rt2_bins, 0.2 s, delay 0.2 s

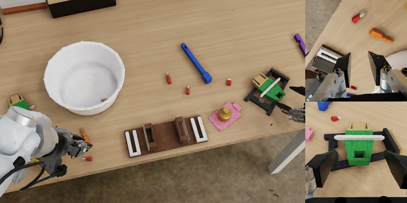R 577 -412 46, 78 39 -49, 48 -88 6, 70. L 558 164 82, 22 -40 -89, 76 64 -10, 28. Camera 181 80 1010, 44 -11 -89, -24 -97 0

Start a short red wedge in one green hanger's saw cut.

0 128 128 128 128 128 128 80 125 128 124 152 130 81 188
